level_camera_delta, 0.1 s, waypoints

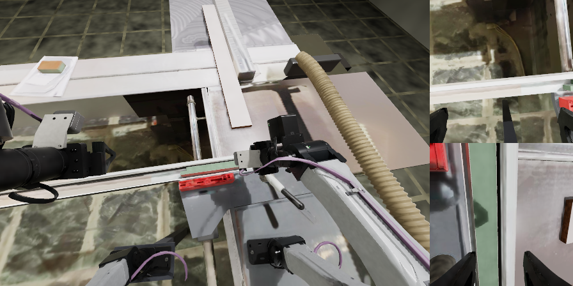R 154 499 176, -21 93 30, -15 -33 93, 38. L -287 342 121, -2 89 45, 100 -1 7, 90. Camera 637, 3 90 43, 100 -3 0

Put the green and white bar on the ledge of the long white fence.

R516472475493501497501
